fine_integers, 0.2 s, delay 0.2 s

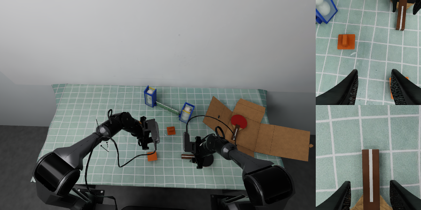R 213 -167 35, -1 26 -97, 100 -3 -2, 45. L 270 18 141, 8 -57 -82, -99 -14 -1, 39. Camera -7 -4 911, 50 1 -87, 3 -100 0
21296,-16671,3470,-21123,-20404,-2551,4457,26975,1804,14097,20113,-17569,6408,3909

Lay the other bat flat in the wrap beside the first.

21179,-16756,1803,-21117,-20572,-2734,4470,26963,1795,14094,20125,-17548,6389,4034
